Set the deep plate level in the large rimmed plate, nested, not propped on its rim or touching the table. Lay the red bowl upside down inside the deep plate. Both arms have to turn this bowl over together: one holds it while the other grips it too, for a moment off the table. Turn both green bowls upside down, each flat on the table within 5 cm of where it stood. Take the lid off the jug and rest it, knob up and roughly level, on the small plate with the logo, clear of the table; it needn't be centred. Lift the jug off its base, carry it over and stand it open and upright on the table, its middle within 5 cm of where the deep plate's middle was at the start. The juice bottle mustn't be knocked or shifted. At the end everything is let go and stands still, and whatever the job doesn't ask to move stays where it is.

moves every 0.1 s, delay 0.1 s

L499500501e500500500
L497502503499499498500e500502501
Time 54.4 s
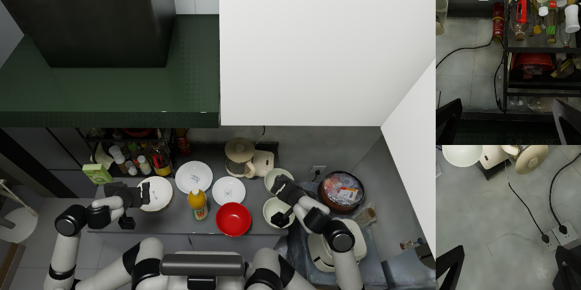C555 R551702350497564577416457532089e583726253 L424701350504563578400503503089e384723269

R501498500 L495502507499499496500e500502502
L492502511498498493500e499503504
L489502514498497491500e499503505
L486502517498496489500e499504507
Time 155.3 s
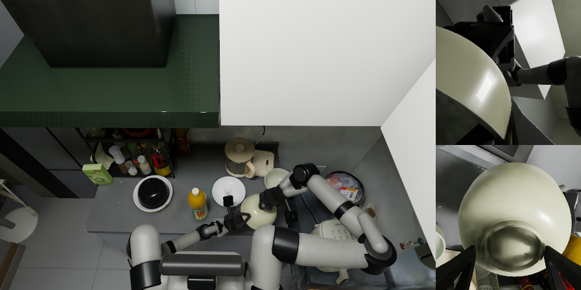C555 R540752350466594496414468460067e592680290 L525754341558418496425449458006e423759301

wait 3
R500500500
R499501500499499500500
R498501500
R498502501499500501500
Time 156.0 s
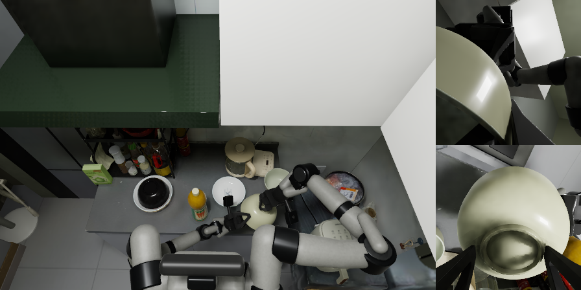C555 R540753350467594494414468460067e592681290 L525754341558419496425449458006e423759301

hold
hold
R499501500500500501495
R499500500500500501495
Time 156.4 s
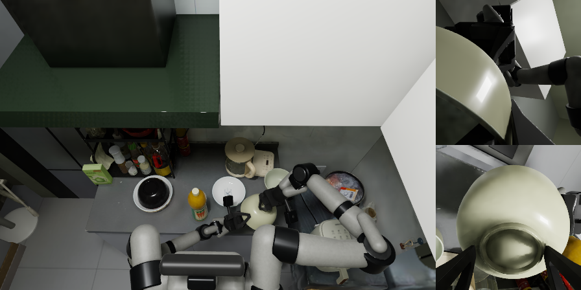C555 R539753350466594494415466460065e592682291 L525754341558419496425449458006e423759301

R499500499499500500495
R500500500500500500495
R501500502501500500495
R500500500500500500495
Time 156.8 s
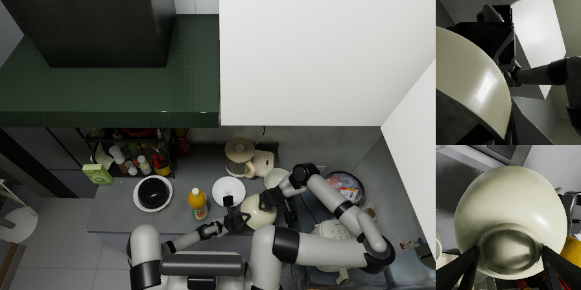C555 R539753350465594493415466460062e592682291 L525754341558419496425448458006e423759301

R500500501500500500508
hold
hold
hold
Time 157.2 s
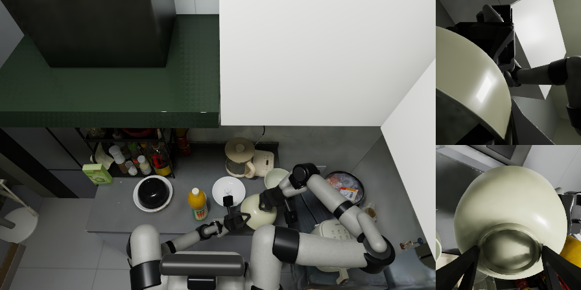C555 R539753350465594493415466460061e592682291 L525754341558419496425448458006e423759301

hold
hold
hold
R500499500
R501498500
R501498500500500501500
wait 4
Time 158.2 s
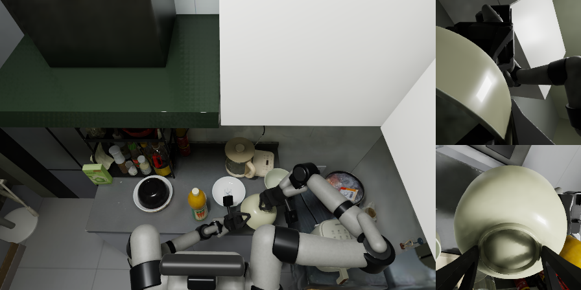C555 R539752350465593493415465460061e592682291 L525754341558419496425449458006e423759301

hold
hold
hold
hold
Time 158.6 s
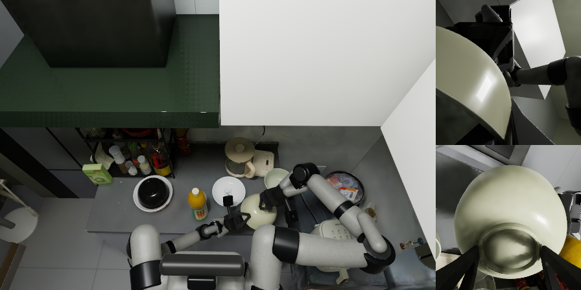C555 R539752350464593493415465460060e592682291 L525754341558419496425449458006e423759301

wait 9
R500500500500500500508
hold
R501499500
hold
R501499500
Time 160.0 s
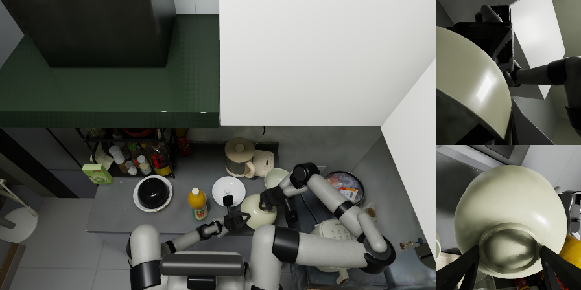C555 R539752350464593493415465460060e592682291 L525754341558418496425449458006e423759301

R502498501
R502498501
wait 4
R500500500 L500500500500500500508
R500501500
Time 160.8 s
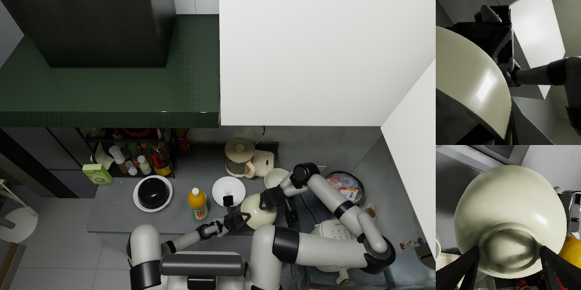C555 R539752350464593493415464460060e592682291 L525754341558418496425449458006e423759301

hold
hold
L500500500500500500514
L500500500500500500506
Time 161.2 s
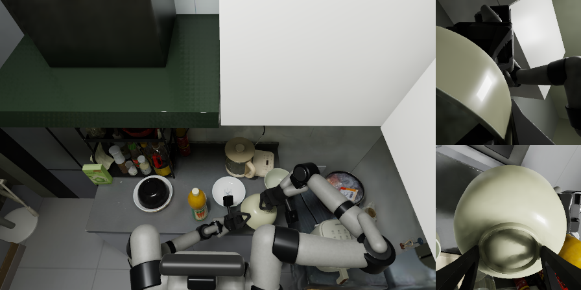C555 R539752350464593493415464460060e592682291 L525754341558418496425449458011e423759301

hold
hold
hold
hold
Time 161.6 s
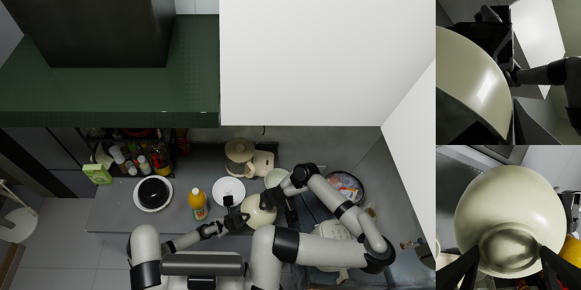C555 R539752350464593493415464460060e592682291 L525754341558418496425449458012e423759301

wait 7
L500500500500500500519
L500500500500500500519
L500500500500500500510
hold
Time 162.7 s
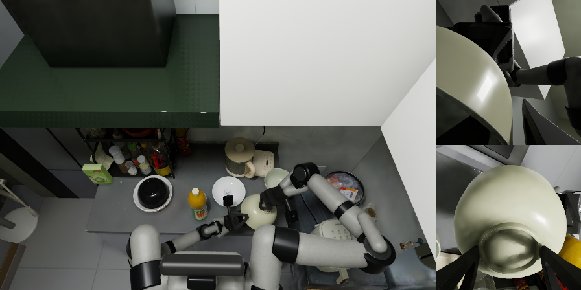C555 R539752350464593493415464460060e592682291 L525754341558418496425449458030e423759301

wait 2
L495509500
L491518500
L486527499
L484533498
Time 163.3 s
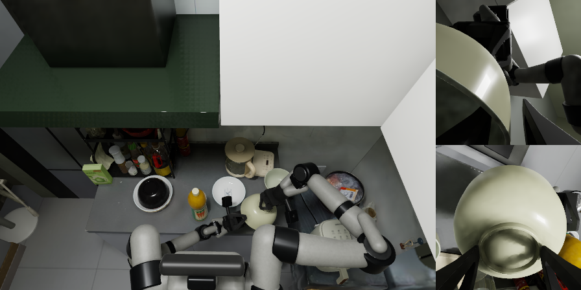C555 R539752350464593493415464460059e592682291 L521758341557418495424450457030e423759300

L487527497
L487515486
L485505473502500500500
L484505471
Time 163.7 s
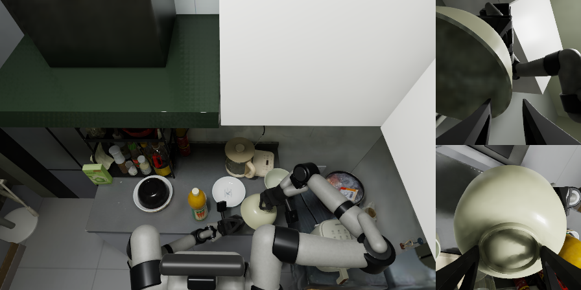C555 R539752350464593493415464460059e592682291 L515766336558419495425450457030e420759297

L489499470508499503500
L493489470516498505500
R502505502500500498500 L496486475519498505510
R504509505500501497500 L497491480518497506510e484492494
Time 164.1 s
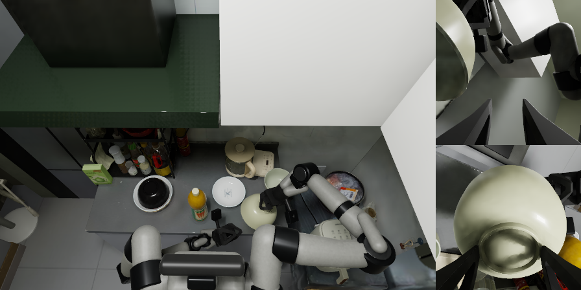C555 R541753351467594494414467460059e592683291 L512763324562424480429456445037e413756293

R506514509500502497500e498507507 L497492482518497506505e485492495
R506518509500502497500e498509508 L497492483518497506500
R509518516502502494500 L497494485518497506500
R511520519503502493500 L498492485519497506500
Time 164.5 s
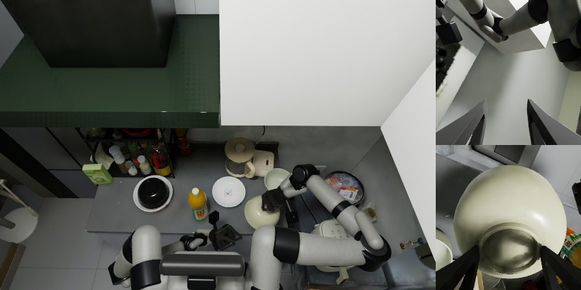C555 R545761355474596496411474464059e591687294 L511759318569437464434467432039e407752292

R511527512501503493500 L498492485519497506500
R511531507500503493500 L498492485518498506500
R514533503500504492500 L498493486518497506500
R513531501501504492500 L498492486518497505500
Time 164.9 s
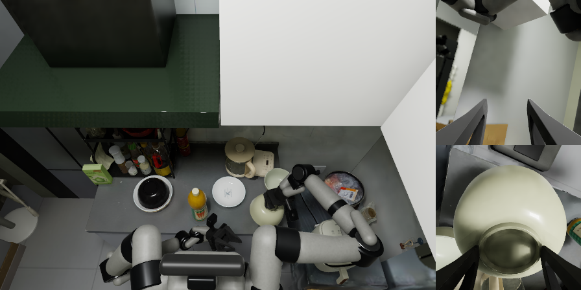C555 R550772358483599497407483467059e591692296 L511757312574452453439480423039e402747293

R513531495500503492500 L498493486518498505500
R514532492500503492500 L498493487518498506500
R512533491500503493500 L498492490519497506500
R510533492501503494500 L498492492519497506500
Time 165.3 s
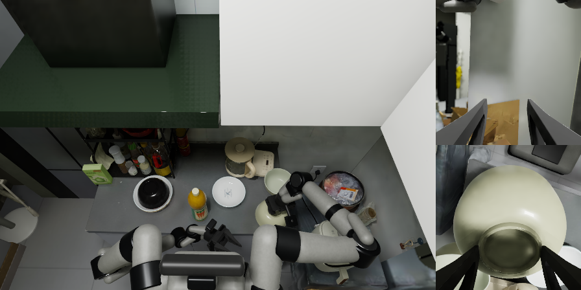C555 R555784355495600498404494471059e591697297 L511754307579472446442497418039e396741295

R506535495500502496500 L499493496518498506500
R503536497 L500493498518498506500
R499531499 L501493503518498507500
R496526498 L501494506518499508500
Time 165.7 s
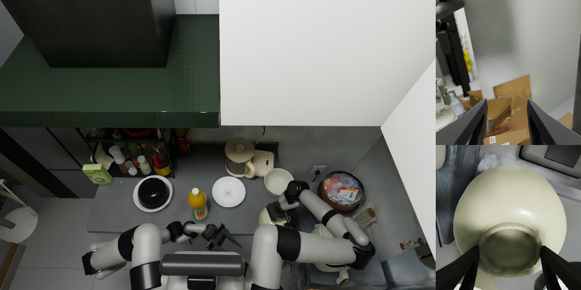C555 R558799353499600497404498473059e591704297 L511750307582496443444516418039e392732298

R496513501 L501495512518499508500
R498503503 L502495517518499508500e496474521
R499499504 L503495526518499509500e499473526
R499499503 L503495532518499509500
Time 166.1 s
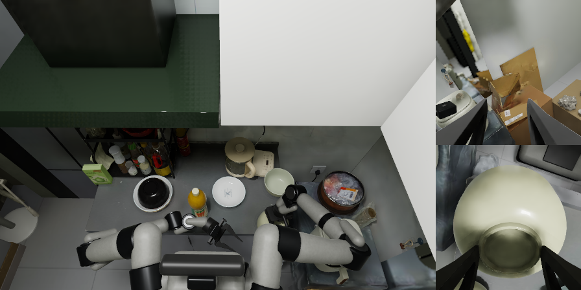C555 R557802353499600497404498473059e590707297 L511749313582516445442527423039e391726304

R499499503 L505496536516499508500
R499499503 L506496537514500508500
R499499502 L506495534512501507500e510486524
L505499535511500507500e510484523
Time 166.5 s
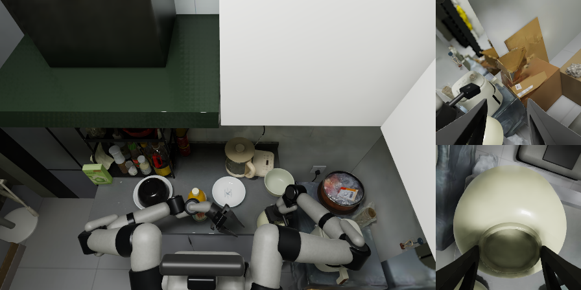C555 R557801353498600497404498473059e590707297 L514746329580537452440538429039e394720313

L505499536511500507500
L505497532510501507500
L503498523507500505500
L503499519507500504500
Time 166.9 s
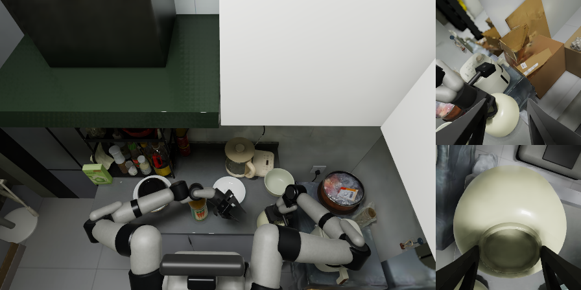C555 R557801353498600497404498473059e590707297 L516745339577547456437541434039e397716319

L502500518506500504500
L502500520505500504500
L502499517505500503500
L501500513504500503500
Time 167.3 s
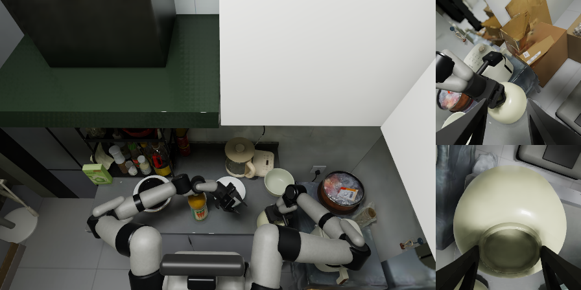C555 R557801353498600497404498473059e590707297 L517745345574553459435542437039e400715322

L501500510503500502500
L501500510503500502500
L500501509502500502500
L500500509503499502500
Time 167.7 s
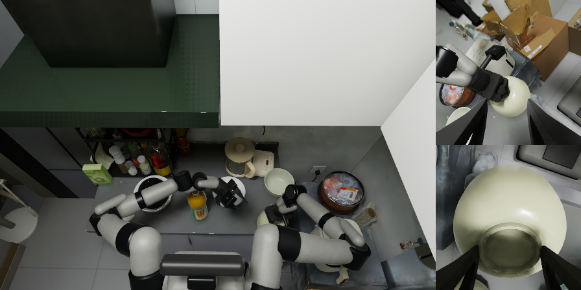C555 R557801353498600497404498473059e590707297 L518745347573555460434543439039e401715324

L500500509503499502500
L501500508
L500500506
L499501504
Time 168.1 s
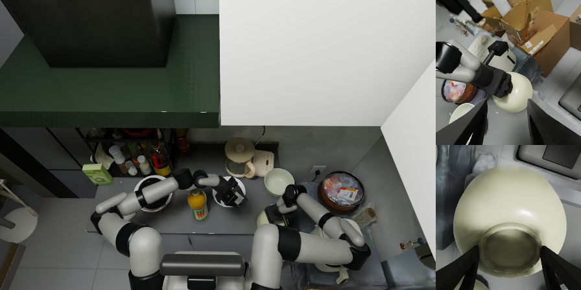C555 R557801353498600497404498473059e590707297 L518745349573557462434544439039e402715325

L499501503
L499501503
L499501503
L499501503
L500500502
